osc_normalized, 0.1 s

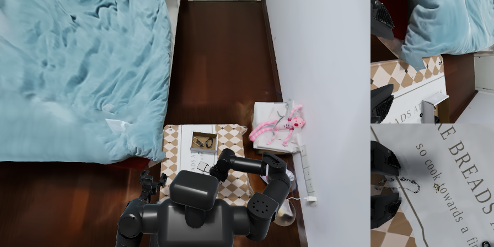R 236 -147 20, 0 0 -100, 88 -47 0, 34. L 265 225 147, 81 -12 -58, -15 -99 0, 82. Camera 5 27 1445, 41 2 -91, 2 -100 -1

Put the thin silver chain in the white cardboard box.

[0.001, -0.002, 0.001, 0.000, 0.000, 0.000, 0.32, 0.000, 0.000, 0.000, 0.000, 0.000, 0.000, -1.00]
